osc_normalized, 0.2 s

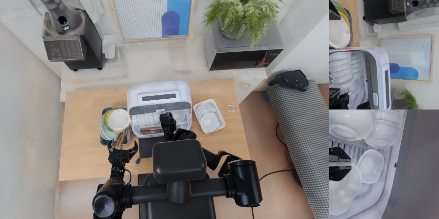R 418 -12 89, 84 -6 -53, 5 -98 19, 7. L 257 229 279, 95 -16 -26, -16 -99 -1, 107. Camera 44 30 1294, 32 -2 -95, -9 -100 -2

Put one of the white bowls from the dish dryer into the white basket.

[0.005, 0.062, 0.194, 0.026, 0.000, -0.022, 1.00, 0.000, 0.000, 0.000, 0.000, 0.000, 0.000, -1.00]
